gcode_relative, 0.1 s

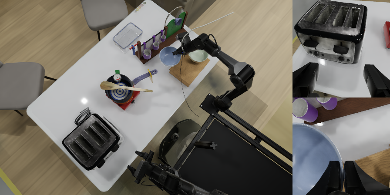R 406 -311 194, 40 5 -91, -36 -91 -21, 3. L 204 334 240, 82 21 -53, 20 -98 -9, 60. Camera 216 227 1154, 16 -19 -97, -77 -64 0

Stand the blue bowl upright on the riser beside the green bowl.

T1 G91 G1 X-12.7 Y2.5 Z2.6 A-0.2 B0.1 C-0.2 S0.0
